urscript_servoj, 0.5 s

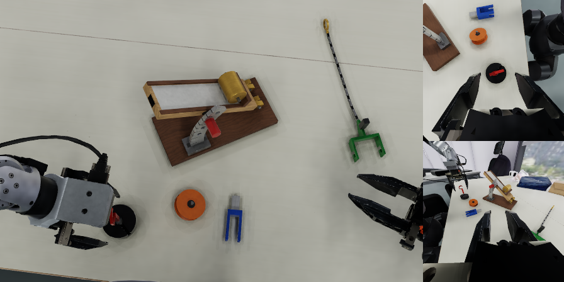R joints -22 -87 64 14 87 -48 66, 229 -194 112, 39 91 -17, 92 -39 0, 24. L joints -77 101 -101 -34 -38 3 -38, 163 134 59, 1 -55 -84, -100 7 -6, 60. Camera 59 -22 681, 35 4 -94, 12 -99 0
servoj([-0.3856, -1.5153, 1.1164, 0.2405, 1.5175, -0.8361, 1.1577]) # right
rq_move(177) # right
servoj([-1.3451, 1.7566, -1.7685, -0.5994, -0.6588, 0.0444, -0.6607]) # left
rq_move(64) # left

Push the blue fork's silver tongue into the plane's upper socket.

rq_move(174) # right
servoj([-1.5833, 1.1820, -1.6868, -0.9088, -0.4215, 0.6303, -0.7060]) # left
rq_move(108) # left
